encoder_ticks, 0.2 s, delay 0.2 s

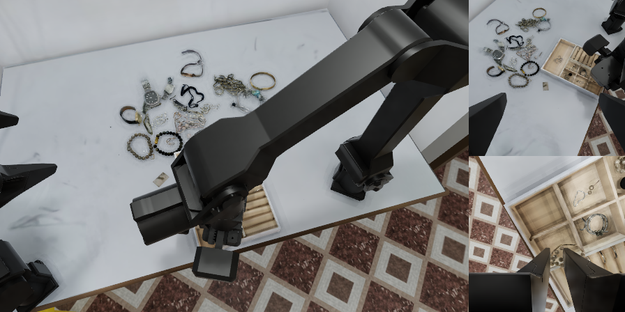R joints 46 94 60 -57 0 31, -18 -39 52, 0 -1 -100, 89 -46 1, 11. L joints 2 41 70 -75 3 2, 81 157 283, 30 -62 -73, -89 -45 1, 86. Camera -145 -10 555, 45 -15 -88, -32 -95 0
2574,3115,2733,1398,2048,2402,11,2074,2518,2841,1193,2077,2072,86

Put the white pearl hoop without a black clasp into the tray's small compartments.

2583,3110,2727,1404,2046,2401,7,2074,2518,2841,1193,2077,2072,86
